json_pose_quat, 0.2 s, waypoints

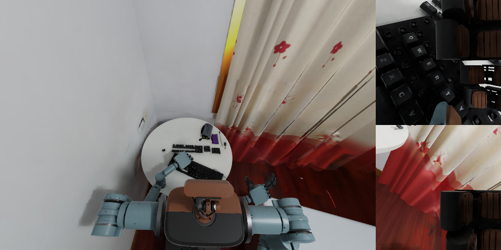R 276 -411 142, 78 1 -62, -4 100 -2, 144, tips -79 -43 124, -125 -203 92, -100 -217 87, -14 -82 62, 6 -92 53. L 441 80 28, 21 22 -95, 88 -46 9, 17, tips -71 83 99, -70 110 106, -46 115 102, -12 82 61, 8 92 54. Camera -103 67 1176, 64 1 -77, 3 -100 1
{"right": {"position": [0.276, -0.411, 0.142], "rotation": [0.435, -0.022, 0.900, -0.003], "gripper": 0.144, "thumb": [-0.079, -0.043, 0.124], "index": [-0.125, -0.203, 0.092], "middle": [-0.100, -0.217, 0.087], "ring": [-0.014, -0.082, 0.062], "little": [0.006, -0.092, 0.053]}, "left": {"position": [0.441, 0.080, 0.028], "rotation": [0.041, -0.842, -0.516, -0.149], "gripper": 0.017, "thumb": [-0.071, 0.083, 0.099], "index": [-0.070, 0.110, 0.106], "middle": [-0.046, 0.115, 0.102], "ring": [-0.012, 0.082, 0.061], "little": [0.008, 0.092, 0.054]}}

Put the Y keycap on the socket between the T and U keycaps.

{"right": {"gripper": 0.145, "index": [-0.126, -0.204, 0.092], "middle": [-0.101, -0.217, 0.086]}, "left": {"position": [0.441, 0.080, 0.026], "rotation": [0.043, -0.839, -0.522, -0.148], "gripper": 0.031, "thumb": [-0.072, 0.080, 0.102], "index": [-0.072, 0.116, 0.108], "middle": [-0.050, 0.129, 0.109], "little": [0.008, 0.092, 0.053]}}
